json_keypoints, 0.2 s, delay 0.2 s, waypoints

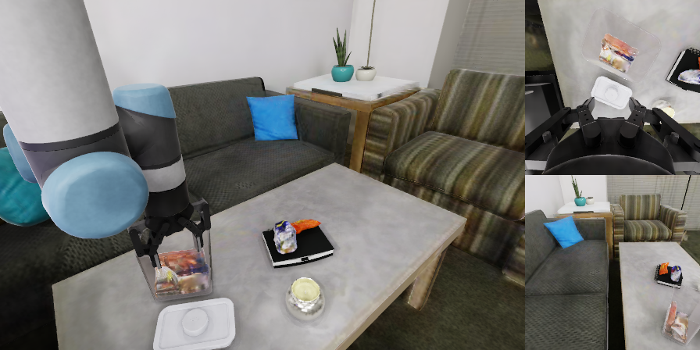R 485 59 199, -1 -1 -100, 97 -25 -1, 68. Camera 309 -323 569, 65 59 -47, 66 -75 -2
{"arm": {"points": [485.5, 59.5, 318.7, 441.9, 69.8, 199.0, 527.1, 47.4, 198.4]}}

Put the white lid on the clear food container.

{"arm": {"points": [463.3, 16.2, 265.7, 428.1, 42.4, 145.7, 498.6, -10.8, 145.8]}}
